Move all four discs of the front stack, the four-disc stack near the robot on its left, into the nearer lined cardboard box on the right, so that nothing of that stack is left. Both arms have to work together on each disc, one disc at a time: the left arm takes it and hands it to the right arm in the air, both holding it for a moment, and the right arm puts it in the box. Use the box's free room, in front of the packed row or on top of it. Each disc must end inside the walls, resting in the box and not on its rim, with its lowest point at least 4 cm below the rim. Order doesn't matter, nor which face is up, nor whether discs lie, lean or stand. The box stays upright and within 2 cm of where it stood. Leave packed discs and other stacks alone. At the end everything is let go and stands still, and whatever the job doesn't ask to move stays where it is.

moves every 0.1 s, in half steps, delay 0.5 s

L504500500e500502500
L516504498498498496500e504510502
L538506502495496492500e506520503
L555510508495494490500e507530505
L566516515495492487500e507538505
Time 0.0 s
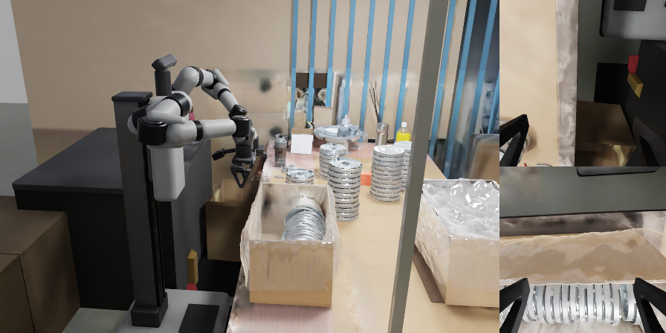C520 R494653628499600498516502599089e429590577 L503676724498600502400498506089e456588782

L571522521495490487500e505546508
L576526532494488485500e503552508
L579528544496486484500e499556508
L574532554498484484500e495560509
L568534567498482484500e489562507
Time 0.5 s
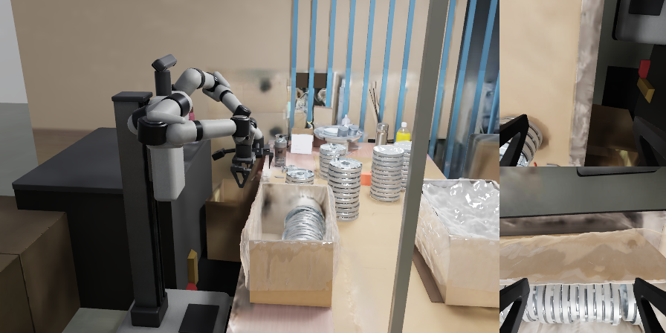C520 R494653628499600498516502599089e429590577 L513676725505600499400505503089e457592782

L561536578500480484500e483560508
L547540585502480486500e479558506
L538538590505480487500e475554507
L526536592505482487500e472550505
L516534589505484489500e470544505
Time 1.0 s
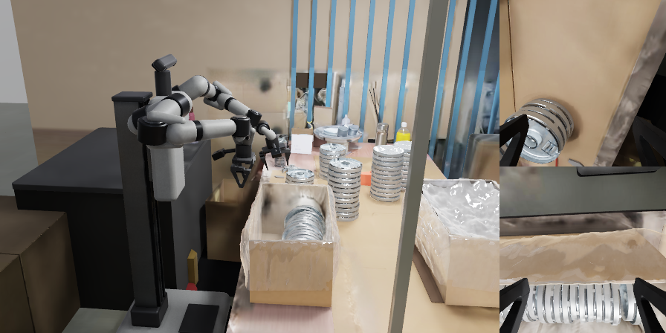C520 R494653628499600498516502599089e429590577 L537680739524597499404524489089e456605785

L505532580505486493500e472538503
L499526566506488495500e478530502
L499518548504492496500e482522502
L497512528502496498500e490514501
L497508510e496506498
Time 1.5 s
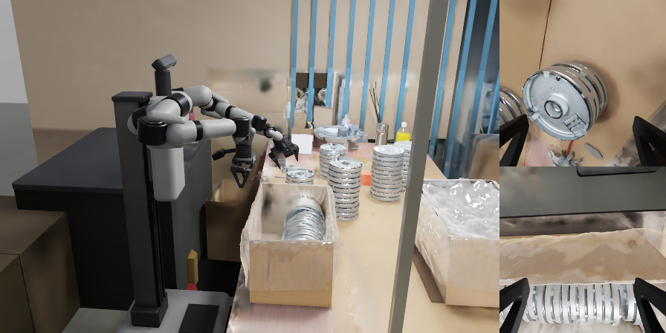C520 R494653628499600498516502599089e429590577 L548685763538592508411538475089e450616786

L498504500
hold
hold
L502502496
L502502496
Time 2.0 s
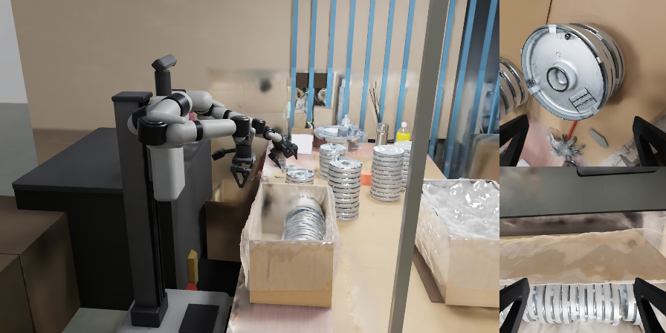C520 R494653628499600498516502599089e429590577 L548688774539591514414542471089e446621787

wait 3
R501496506504504502500e500498500
R506486519513514505500e500492502
R512470537525528509500e502484504
R525450550537542512500e503474506
R538434556544554513500e501468508
R550424555548562515500e499464510
R559416548548568517500e499460512
R568414533547574521500e498458514
R572416516543574522500e496456517
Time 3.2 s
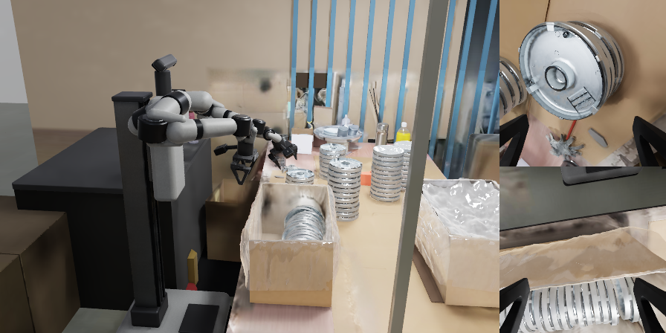C520 R496648634493599514533489594089e429587577 L548689775539591514414542471089e446621787

R570426501536572520500e492458517
R565438487530568521500e490462515
R554448478524560520500e490466515
R541462473518550518500e489472513
R528472479513538513500e491478509
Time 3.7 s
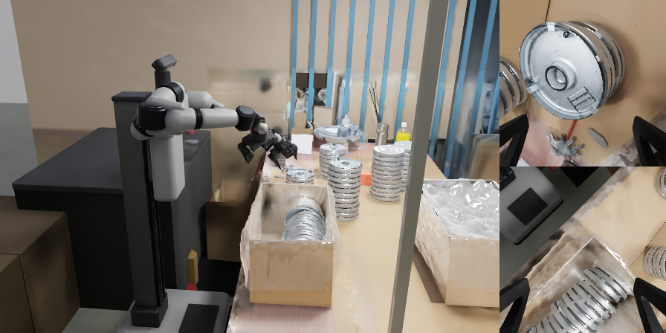C520 R510629645499582557584470545089e428578580 L548689775539591514414542471089e446621787

R517484488507522507500e495488507
R508494495502508502500e498496502
R504498500
hold
hold
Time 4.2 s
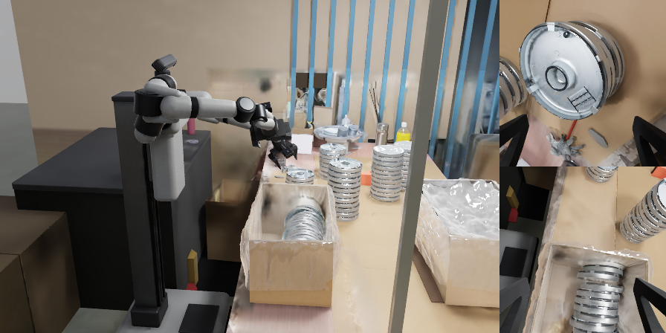C520 R522619639517570569598482494089e426571583 L548689775539591514414542471089e446621787

hold
L506524501500500500493
L514546501500500500493
L516556498
L518554496
L524546499
L524548497
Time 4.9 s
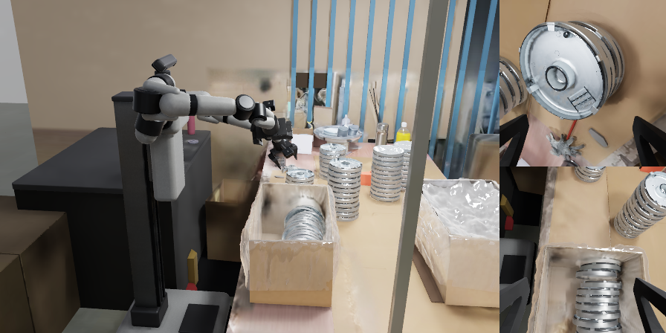C520 R523618639519570569598483490089e426569584 L549689775540591515414542471086e447623786

L513536495
L505522493
L502516498
L498522498
L491528495
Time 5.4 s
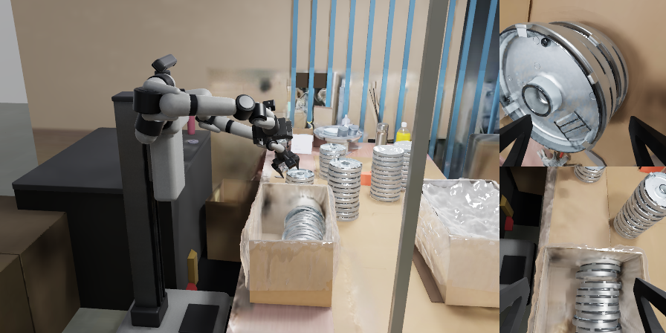C520 R523618639519570569598483490089e426569584 L552703776539591515414542471082e449631781

L481536492
L469540489502498496484
L456542485503498488484
L500500500500500500500
L500500500500500500512
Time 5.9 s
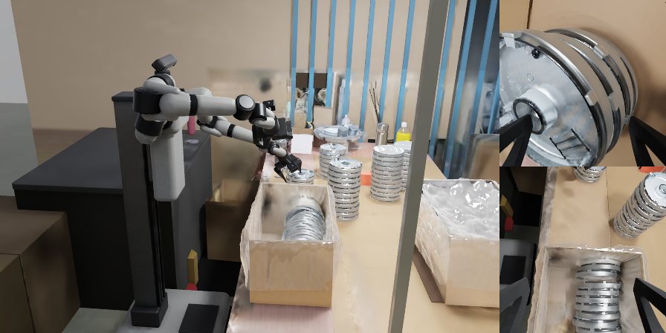C520 R523618639519570569598483490089e426569584 L555706776542589515415545471082e451634779

L500496502500500500512
L487510495500500498507
L492508497
L500498496
L500498496
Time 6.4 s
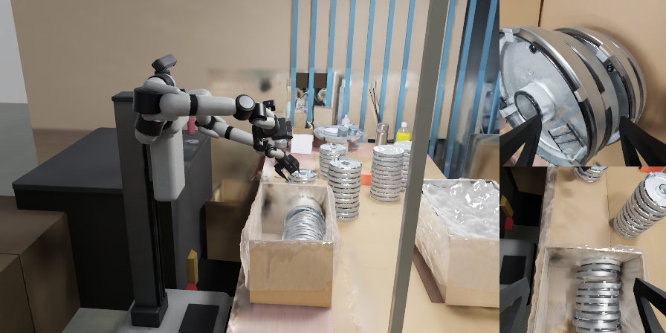C520 R523618639519570569598483490089e426569584 L556705777549585518419552474068e449636779

L505492491491498513506
L511486489487496526506
L514490499492496519500
L510504497
L493526495
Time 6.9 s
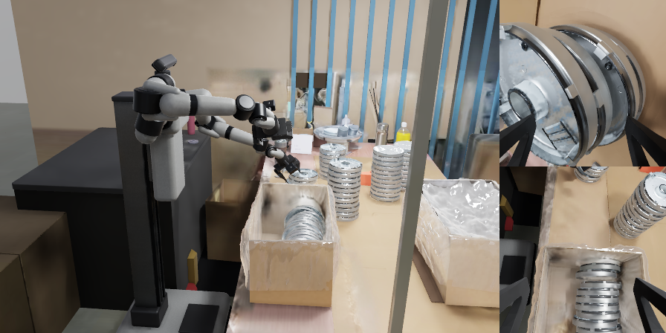C520 R523618639519570569598483490089e426569584 L555707777549585518419552474076e449635779

L488530497
L488526499
L482530498
L469534493503500494485
L455536489504500485485
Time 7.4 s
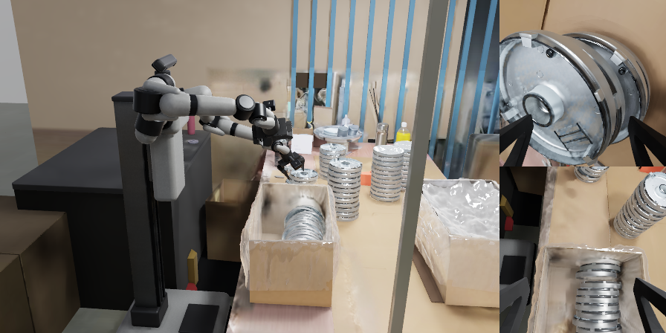C520 R523618639519570569598483490089e426569584 L557705776539591514414542469081e454633777

L448542485506500483480
L451544489506500483490
L457542493508498483486
L457544493508498481491
L459542490508498477488
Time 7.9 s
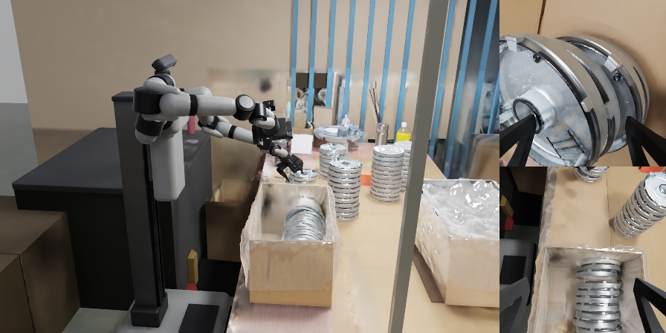C520 R523618639519570569598483490089e426569584 L557706775549585517419552471066e450636777

L459544488507500475492
L463544488507500475491
L467544489509500475494
L469542491509498475493
L471540493507498473495
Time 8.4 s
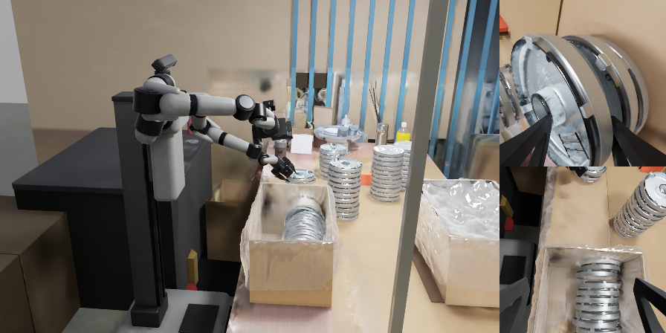C520 R523618639519570569598483490089e426569584 L554706774570566525437575478047e441643776

L479512496503500488490
L486486499498500504492
L494466501497500510467e484488518
L505448508499500506468e488486519
L503436506500498504472
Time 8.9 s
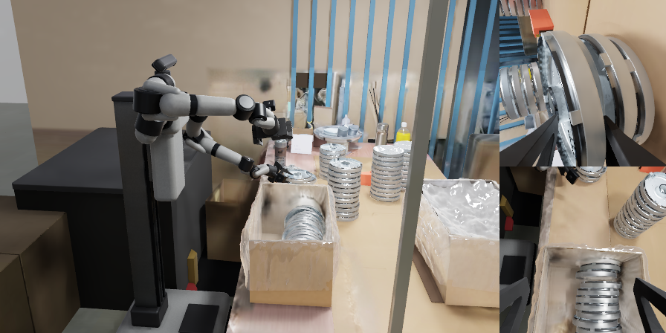C520 R523618639519570569598483490089e426569584 L552706773588537530465593488036e434651772

L492436501499500506479
L494458499500500502480
L501480506502500500480
L500496504
hold
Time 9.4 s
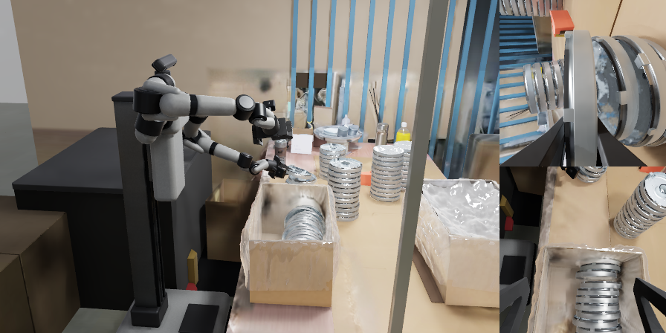C520 R523618639519570569598483490089e426569584 L552695773587538531464592487021e431650773

L502496502
L504494500
L504496500
L502496500
hold
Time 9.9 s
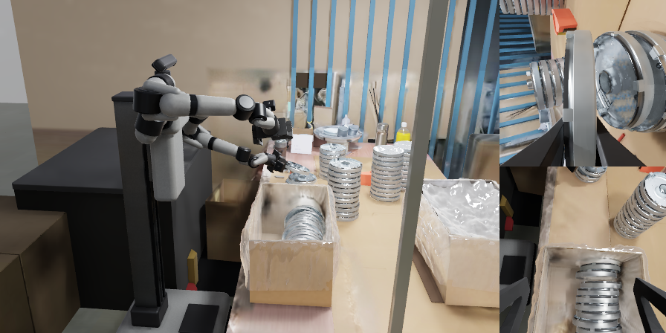C520 R523618639519570569598483490089e426569584 L550691773587540530462592486021e430647776

hold
hold
hold
L501502474491510507490
L505502449482522516490
L504478427478526518490
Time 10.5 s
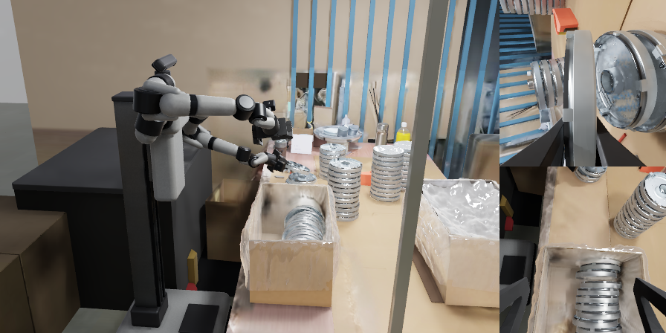C520 R523618639519570569598483490089e426569584 L551690773587540530463592487021e430647777

L502456421478526516490
L500446409476528517490
L497452412478526518490
L493454412478526518490
L492448410478526518490
L491444414478526516490
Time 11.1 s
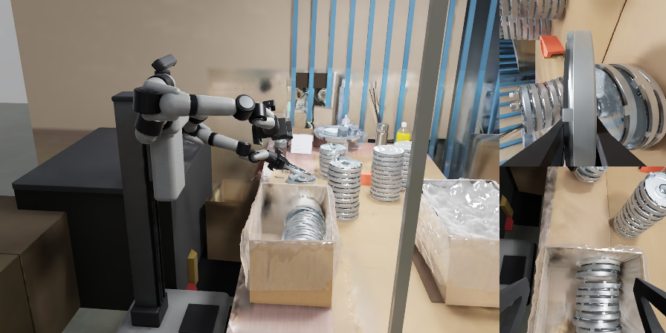C520 R523618639519570569598483490089e426569584 L552686760585553509450584479020e430643779

L489444413478526516490
L485446415478526516490
L482444411476526517490
L481442414476526517490
L479442414476526517490e536484498
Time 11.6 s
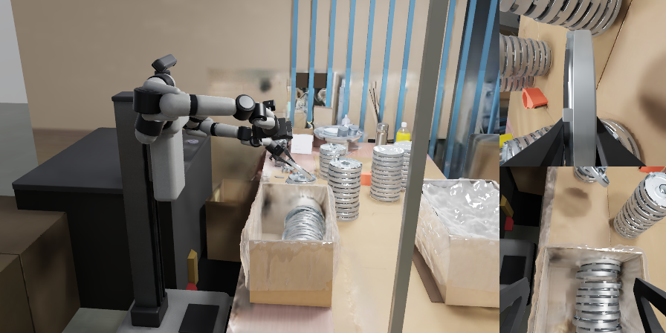C520 R523618639519570569598483490089e426569584 L550674737573565477431569476020e434638782

L475444412476526517490e538482498
L473442414476526517490
L473440414476526517490
L473440414474526517490
L475442418474524519490
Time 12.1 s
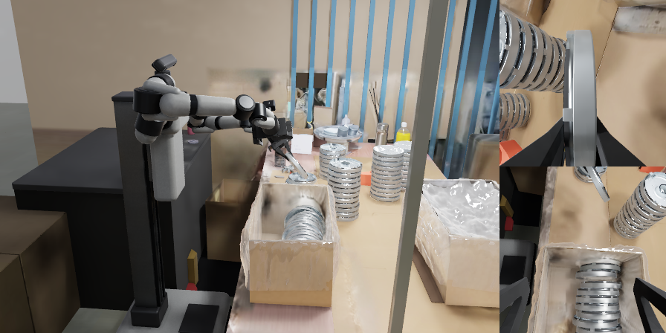C520 R523618639519570569598483490089e426569584 L545661715553568449416551481020e441636782

L477446420476524519490e548492479
L475444418476524519490e550490477
L475442418476524519490
L477440418474524519490
L475442414474526519490
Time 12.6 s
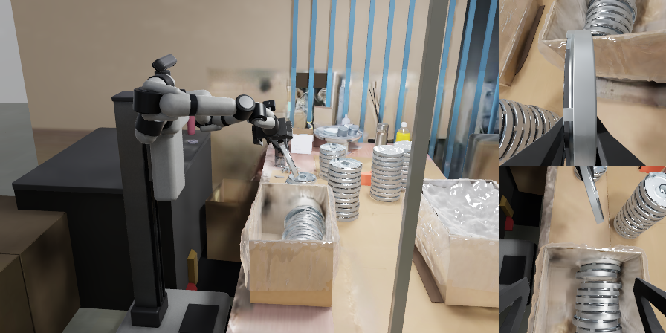C520 R523618639519570569598483490089e426569584 L537647693528560425406534493020e450634779

L479446420485516512490
L482448424494504503490e547480469
L487452433e542474475
L488456441
L491468455
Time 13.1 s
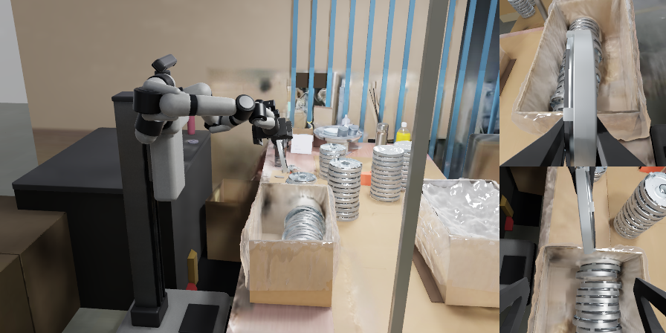C520 R523618639519570569598483490089e426569584 L530633672501545411402518509020e462634771

L494476466
L500492484
L503498494
L504502498
L504502500
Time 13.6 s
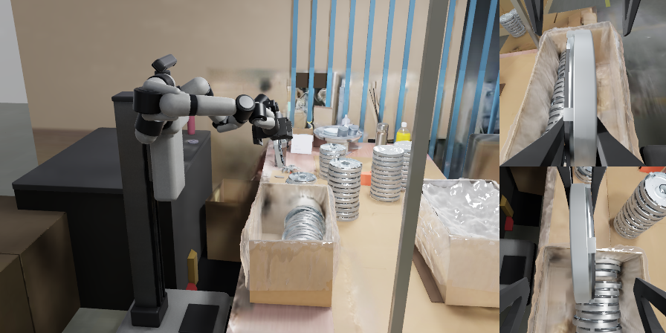C520 R523618639519570569598483490089e426569584 L526623656498543410402517510020e471631764

L506502499
L504502500
L502502500
hold
hold
